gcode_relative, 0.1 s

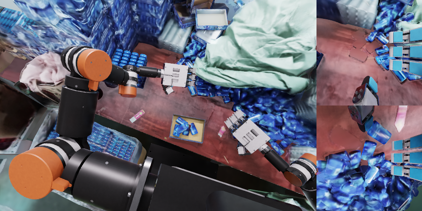R 362 -202 46, 35 -40 -85, -89 -44 -16, 64, tips -99 -57 141, -117 -136 144, -88 -151 140, -61 -168 138. L 518 194 95, 44 26 -86, 66 -74 11, 42, tips -100 63 137, -102 120 137, -75 134 135, -45 144 128. Camera 85 158 939, 31 10 -95, 30 -95 0

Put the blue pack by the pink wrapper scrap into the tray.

T1 G91 G1 X0.2 Y-0.1 Z-3.3 A0.0 B0.0 C0.0 S68.1
T1 M100 (ring) -0.5 -0.9 0.2
T2 G91 G1 X0.0 Y0.0 Z0.0 A0.0 B0.0 C0.0 S44.2
